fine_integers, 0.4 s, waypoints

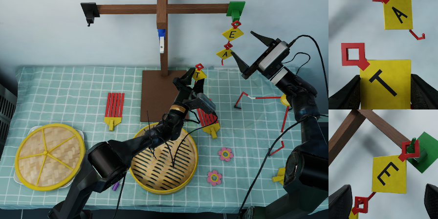R 488 -246 347, 75 66 9, 45 -60 66, 73. L 462 -113 218, 90 -44 9, -24 -64 -73, 47. Camera 0 -10 949, 41 1 -91, 0 -100 -1
48835,-24588,34722,-15935,-13963,-23194,7311,46187,-11337,21776,-15691,11633,-21010,4719

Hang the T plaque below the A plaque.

48738,-24592,34823,-15909,-14035,-23202,7346,45357,-23688,15376,-15771,12178,-21631,3620
